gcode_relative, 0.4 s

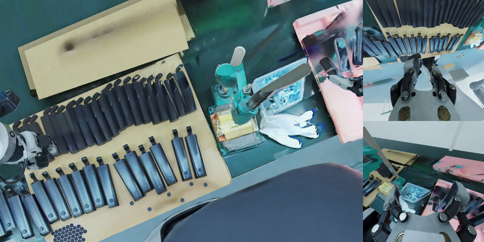R 361 -442 230, 89 37 -25, 38 -92 -1, 120. L 412 246 222, -6 -27 -96, 4 -96 26, 16. Camera 191 29 1056, 20 -8 -98, -38 -92 0

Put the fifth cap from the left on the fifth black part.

T2 G91 G1 X-19.1 Y-35.9 Z-12.4 A5.1 B13.6 C7.7 S16.4
